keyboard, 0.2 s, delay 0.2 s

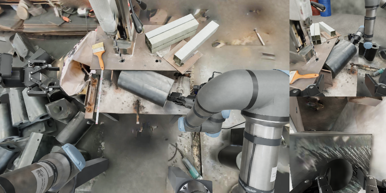R 95 830 262, -86 36 35, 33 93 -14, 56. L -371 527 253, 84 50 19, 22 1 -98, 82. Camera 893, -5 95 31, 100 5 0

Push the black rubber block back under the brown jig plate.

R> d1 f1 L> x1
